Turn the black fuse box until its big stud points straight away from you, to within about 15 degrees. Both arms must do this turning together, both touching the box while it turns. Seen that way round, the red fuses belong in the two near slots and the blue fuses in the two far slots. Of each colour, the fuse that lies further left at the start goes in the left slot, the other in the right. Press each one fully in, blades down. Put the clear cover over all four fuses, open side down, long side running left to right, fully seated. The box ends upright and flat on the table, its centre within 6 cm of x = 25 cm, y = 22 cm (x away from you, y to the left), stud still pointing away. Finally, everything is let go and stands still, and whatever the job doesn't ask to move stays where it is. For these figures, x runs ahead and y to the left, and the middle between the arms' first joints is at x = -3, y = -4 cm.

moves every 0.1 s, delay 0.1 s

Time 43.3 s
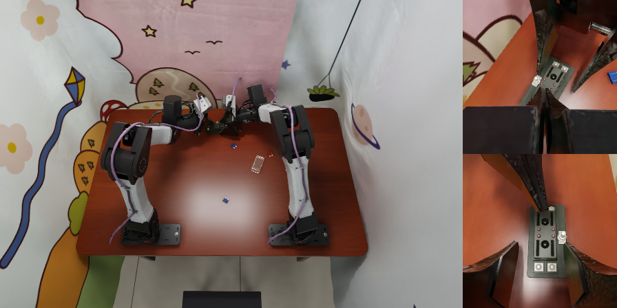C563 R487735401407537502503502600054 L483726402578540548550507414000

L501497501
hold
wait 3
R505492500 L495492498
R511484500 L490484495
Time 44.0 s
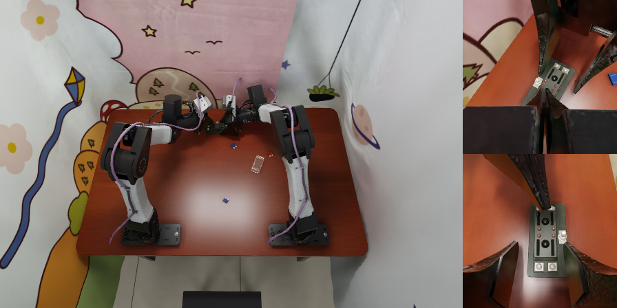C563 R487735401407537502503502600054 L483725402578539548550507414000

R516477500 L486478491
R518472500 L483479488
R512463504503504497500 L487489487493498506514
R507456509505509493500 L492498487488494511506
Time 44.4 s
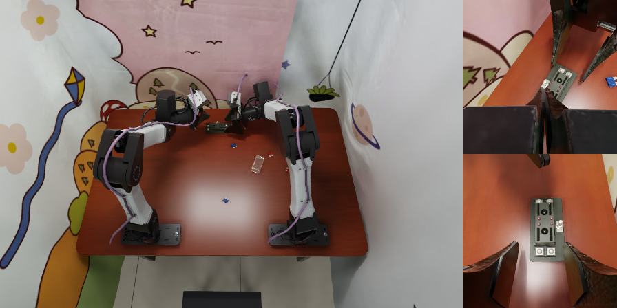C563 R493729401408538504506503600054 L479714401577537552552510415002

R503461510505510492500 L495505490488494512500
R513471502502515492500 L497511491488489513500
R525486494498520493500 L497517490487484515506
R521498494497517494500 L496518491488486512506
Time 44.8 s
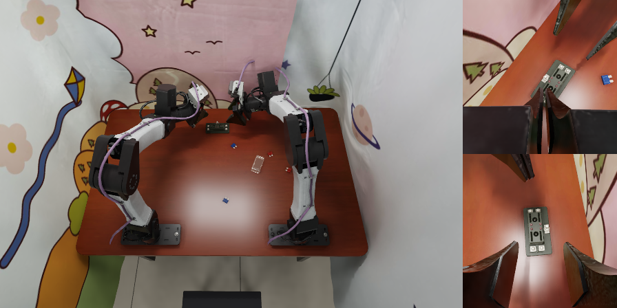C563 R497716400411543516517498599054 L479713400569548555558509419004

R525494498500519496500 L494514492489484512508
R530492500501520497500 L492511494490481511506
R529495496501518497500 L492510494491483510500
R531490498502519497500 L495509492491482511506
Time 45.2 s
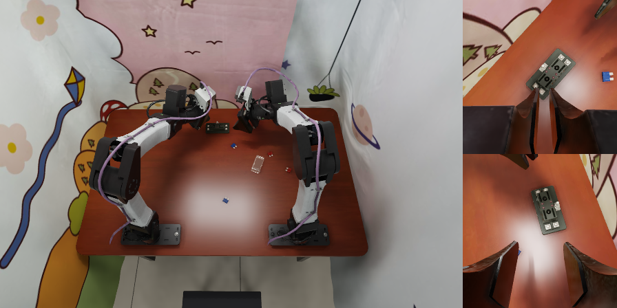C563 R506715394417548528534503594054 L479714398556558559568509427013

R532489497502520497500 L493510492490480511505
R528493497501518497500 L493509493491482510500
R531492496501519497500 L492510491490481511506
R533493495501520497500 L489512490488479512506
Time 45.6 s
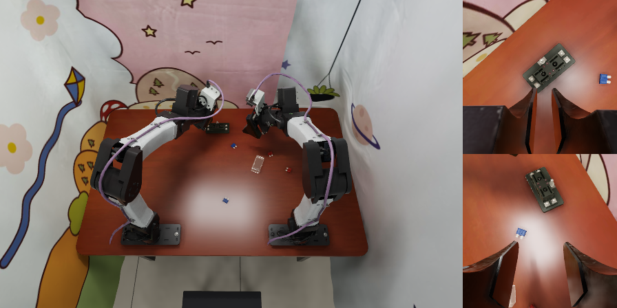C563 R515712389424550541549503587054 L480714397542566562577510437019

R529496496501518497500 L490513490489481511500
R531493495501519497500 L492515488488481511505
R534493494501520497500 L492521486486481511505
R530496495501518497500 L493523488487484510500
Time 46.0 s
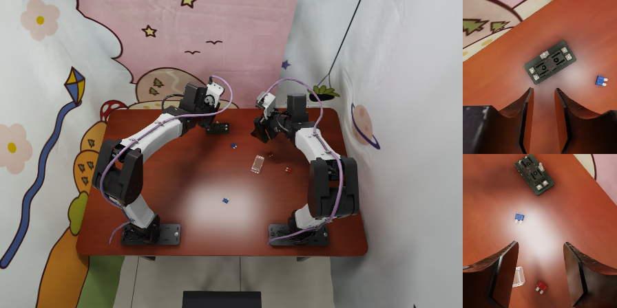C563 R525710383433552552563503578054 L481711395529571564586511450027

R532496494500519497500 L494525487485483511500
R534498490498520497500 L493527486484482512500
R531501492497518497500 L494525487486485511500
R533500488497519497500 L494525485485484511508
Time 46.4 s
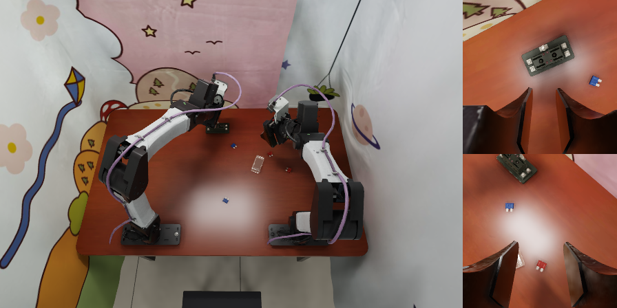C563 R535707378444552564576501565054 L483711394517577562592511461027

R535502486496520497500 L493525483484482511508
R530505487495518497500 L493524486485485510505
R533503487495519498500 L493525484484484510500
R536504485495520498500 L492526482483482511500
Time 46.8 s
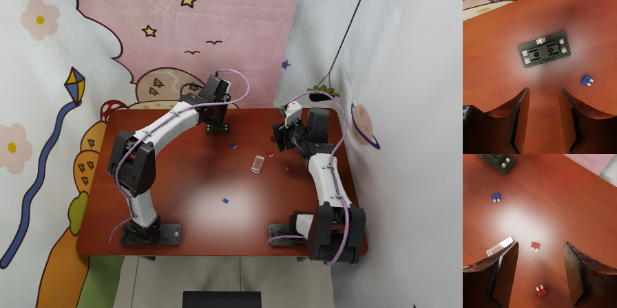C563 R543705373455554572585501553054 L484711392508582556596510473035

R531506487495517498500 L493525484485485511500
R532504485496518498500 L494525482484484511505
R534504484495520498500 L492525480482483511505
R530506487495517498500 L492523483484485511500
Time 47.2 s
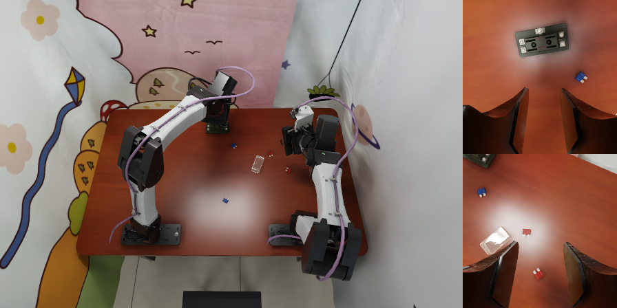C563 R553704368469555577593501537054 L487711391499587549599509486039

R533503487496519497500 L491524481483485511500
R537503487496521497500 L491525478482483511500
R534503489496519497500 L491524481484486510500
R532505489494521497500 L492525479482484510500
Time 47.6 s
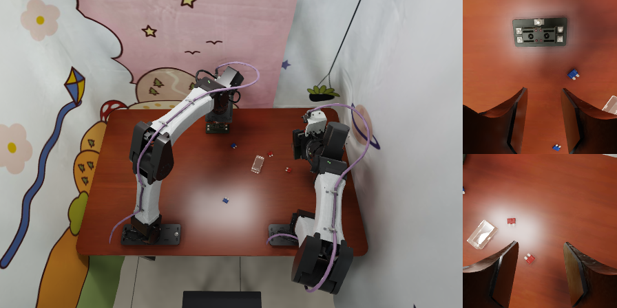C563 R563703363484556581598499519054 L489711390493591541600508499040

R530509489491522497500 L492524477480483511500
R520510494488521498500 L500524483481480508500
R511510500488517499500 L504526484481479505500
R506505504491512499500 L506528482481479501500
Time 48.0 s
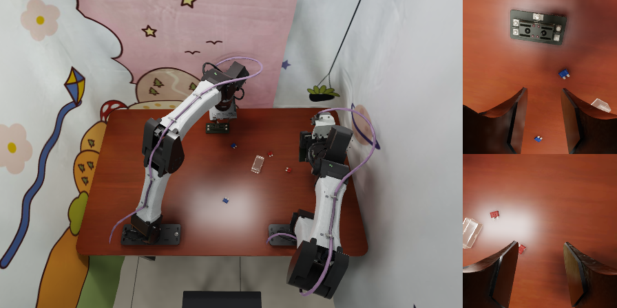C563 R567707359497565576600500503054 L492711391488594533598506516040

R506498507496508498500 L508528482482479498500
R509491508499506497500 L505528479482479497500
R508489509501504497500 L503528477481479496500
R506489509501503497500 L501530476480479495500
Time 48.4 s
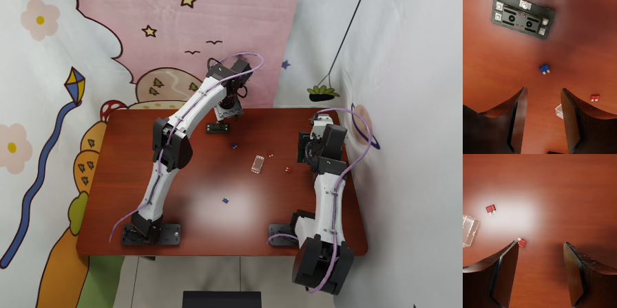C563 R567709358500569573600501499054 L498712389494597524594498534040

R506490509501503497500 L500532478479479495500
R504492508501502497500 L498535480477480496500
R503495505 L496539479475481497500
R502498503 L494546480474483499500
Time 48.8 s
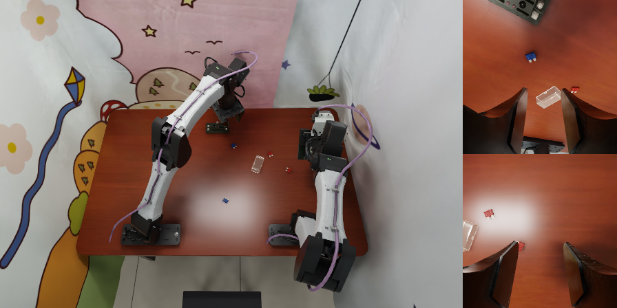C563 R568707360503568573600499497054 L501713388502599515585490551040

R501498502 L492548481475485500500
R500498502 L495550488478488500500
R500498502 L498552493482491500500
R500499502 L499547493485494501500
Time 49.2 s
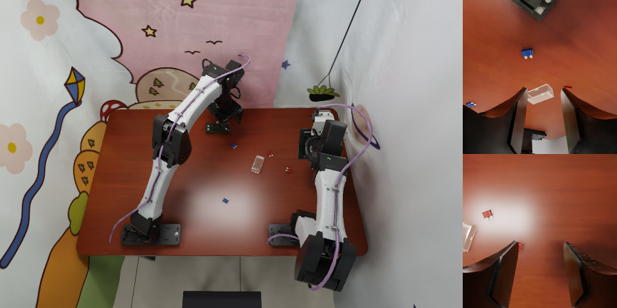C563 R569707360504568573600498496054 L501720388507600504578492563040

R500499502 L499546493487495499500
R500498502 L496545491488495498500
R500498502 L494542490489496499500
R500498501 L491534489490496501500
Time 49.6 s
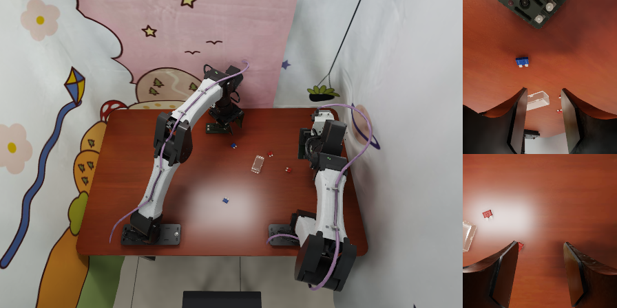C563 R569707360504569573600498496054 L502729388511599498575493566040

L491524489491497501500
L490522486491498502500
L487521483490498503500
L487519483490498503500
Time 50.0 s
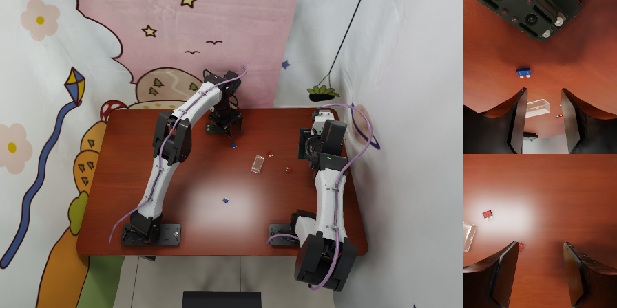C563 R569707360504568573600498496054 L502733388511599497573494568040

L487516483491498503500
L487514483491498503500
L488511484492498503500
L489508486493498502500
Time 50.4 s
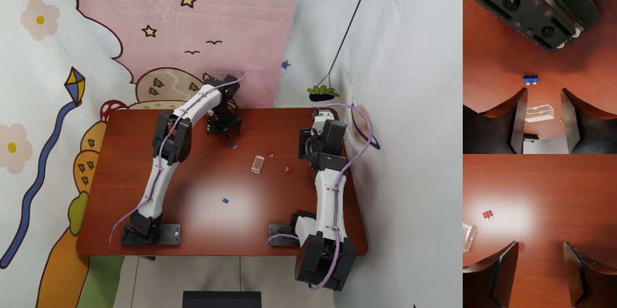C563 R569707360504568573600498496054 L501736386510599494573497569040

L491505487493499502500
L491505487493499502500
L491505488493499502500
L491505488493499502500
